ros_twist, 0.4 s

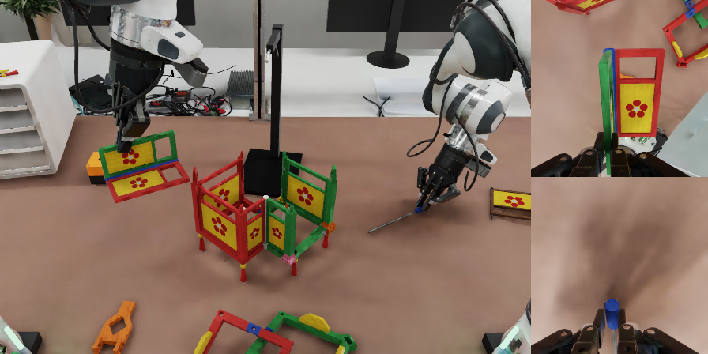R 456 -436 29, -24 42 -88, -88 -48 1, 14. L 145 228 413, -6 26 -96, -88 -47 -7, 7. Camera -502 0 817, 81 -1 -59, 0 -100 1

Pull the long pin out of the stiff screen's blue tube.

right_twist: {linear: {x: -0.001, y: 0.000, z: 0.001}, angular: {x: 0.00, y: 0.00, z: 0.00}}
right_gripper: {position: 0.000}
left_twist: {linear: {x: 0.000, y: 0.000, z: 0.000}, angular: {x: 0.00, y: 0.00, z: 0.00}}
left_gripper: {position: 0.000}
